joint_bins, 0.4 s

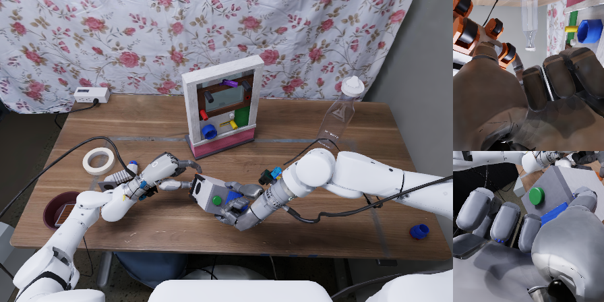R joints 31 -73 -98 -141 -155 7 -50, 355 20 253, 52 81 -27, 78 -31 54, 69, tips -48 -130 235, -47 -217 236, -13 -144 135, 8 -147 132, 29 -154 129. L joints 34 42 37 -58 49 -67 47, 476 97 166, 14 -85 -50, 76 -23 61, 16, tips -57 152 223, -57 177 223, -25 147 126, -5 153 128, 13 161 121. Camera -9 17 968, 59 -1 -81, 1 -100 2

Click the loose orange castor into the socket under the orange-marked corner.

128 128 128 128 128 128 128 73 128 128 128 128 128 128 128 128 128 128 128 128 128 128 128 128 128 128 128 129 128 129 70 127 126 129 127 130 129 128 128 128 128 128 128 128 128 128
